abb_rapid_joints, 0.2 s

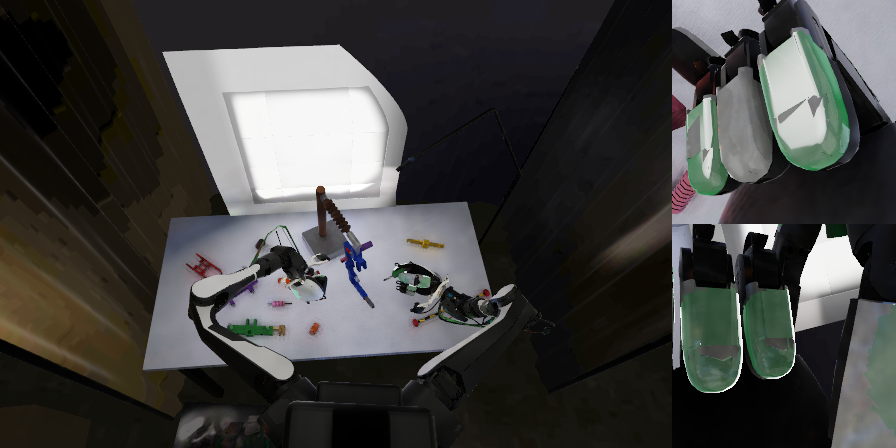R joints -70 -63 75 -10 62 72, 378 -140 194, 27 55 79, -74 -41 54, 17, tips 45 98 72, 49 55 76, 24 79 11, 36 79 -5, 51 78 -21. L joints 23 -64 69 -32 65 -134, 423 142 73, 63 7 -77, -66 -47 -58, 13, tips 21 -95 66, 22 -53 68, 16 -78 7, 32 -76 -5, 50 -74 -17. Camera -192 45 1306, 56 2 -83, 3 -100 0
T_ROB_R: MoveAbsJ [-70.4,-62.9,75.1,-10.1,61.8,72.0], vmax, fine, tool0;
T_ROB_R: g_MoveTo 16.7;
T_ROB_R: Set_thumb [45.1,97.7,71.9];
T_ROB_R: Set_index [49.1,54.9,76.5];
T_ROB_R: Set_middle [24.3,78.9,10.7];
T_ROB_R: Set_ring [36.1,79.1,-5.5];
T_ROB_R: Set_little [50.8,77.7,-20.7];
T_ROB_L: MoveAbsJ [23.2,-64.0,69.3,-32.4,64.7,-134.5], vmax, fine, tool0;
T_ROB_L: g_MoveTo 13.4;
T_ROB_L: Set_thumb [21.2,-94.7,65.6];
T_ROB_L: Set_index [21.8,-53.1,68.4];
T_ROB_L: Set_middle [15.9,-77.6,7.0];
T_ROB_L: Set_ring [32.4,-76.4,-5.2];
T_ROB_L: Set_little [49.5,-74.3,-17.5];

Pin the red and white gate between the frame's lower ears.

T_ROB_R: g_MoveTo 0.0;
T_ROB_R: Set_thumb [45.1,98.2,72.0];
T_ROB_R: Set_index [49.1,54.6,76.6];
T_ROB_L: MoveAbsJ [22.8,-62.2,63.1,-24.9,62.3,-132.5], vmax, fine, tool0;
T_ROB_L: g_MoveTo 0.0;
T_ROB_L: Set_thumb [21.2,-95.2,65.7];
T_ROB_L: Set_index [21.8,-52.9,68.5];
